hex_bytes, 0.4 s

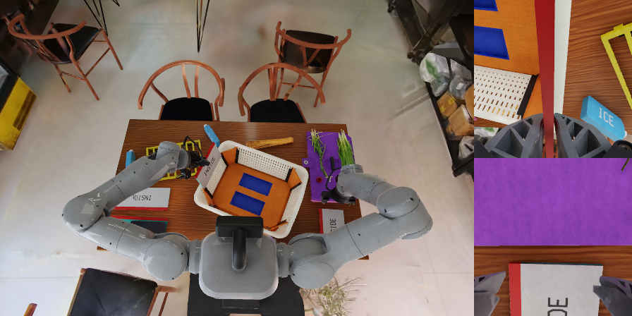R 413 1232 416, 0 100 0, 100 0 -8, 77. L -157 1104 569, 41 83 37, -89 26 38, 6. Camera 1305, -1 89 47, 100 2 0

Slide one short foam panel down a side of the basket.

800800800800800800051824800843800800800FF0
